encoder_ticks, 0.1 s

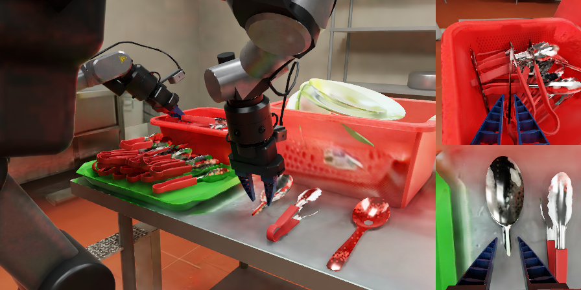R joints -54 -67 76 -113 -46 57 -27, 361 -222 27, 29 5 -96, 17 -99 0, 35. L joints -15 23 0 -106 -150 -60 -97, 509 222 113, 74 -22 -63, -14 -97 18, 16. Camera -234 -723 352, 66 71 -26, 73 -68 0
1435,1282,2914,767,1529,2702,1743,35,1882,2311,2043,844,340,1370,945,16

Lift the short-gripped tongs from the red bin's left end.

1420,1267,2901,741,1503,2726,1756,36,1882,2311,2043,843,340,1369,945,16
